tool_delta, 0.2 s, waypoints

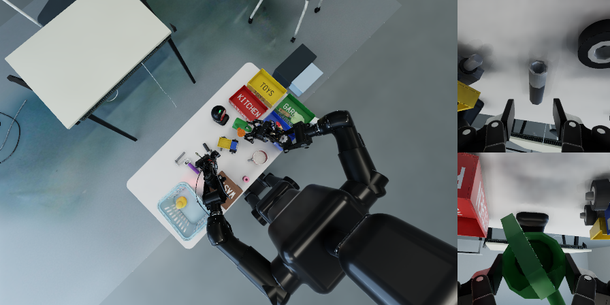R 94 931 240, -72 55 43, -49 4 -87, 69. L -126 988 89, -18 80 57, -82 20 -54, 45. Camera 1047, 0 100 10, 100 0 0

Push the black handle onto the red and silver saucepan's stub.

R504501501501500503459 L504502508497500502501
